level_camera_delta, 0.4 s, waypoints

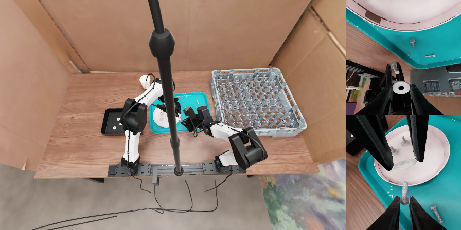R 48 907 453, -70 61 38, 62 24 75, 10. L 19 864 486, 53 79 -30, 47 2 88, 20. Camera 989, -1 87 49, 100 2 0

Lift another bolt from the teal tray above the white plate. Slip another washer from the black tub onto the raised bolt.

R493489505490509513490 L498502503500500502489
